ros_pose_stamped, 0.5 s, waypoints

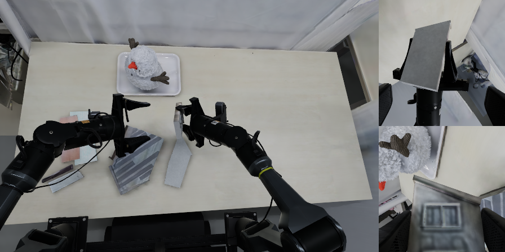R 362 -69 191, 46 59 -67, -72 -20 -67, 63. L 318 46 284, 33 -81 -48, 83 0 56, 91. Camera 154 -1 871, 25 -13 -96, -1 -99 13
right_pose: {position: {x: 0.3621, y: -0.0692, z: 0.1913}, orientation: {x: -0.774, y: 0.485, z: -0.042, w: 0.405}}
right_gripper: {position: 0.0631}
left_pose: {position: {x: 0.3184, y: 0.0460, z: 0.2843}, orientation: {x: 0.697, y: 0.506, z: -0.123, w: 0.493}}
left_gripper: {position: 0.0906}

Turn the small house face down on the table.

right_pose: {position: {x: 0.3589, y: -0.0310, z: 0.2122}, orientation: {x: -0.705, y: 0.540, z: 0.079, w: 0.453}}
right_gripper: {position: 0.0218}
left_pose: {position: {x: 0.3163, y: 0.0474, z: 0.2816}, orientation: {x: 0.691, y: 0.515, z: -0.133, w: 0.490}}
left_gripper: {position: 0.0923}
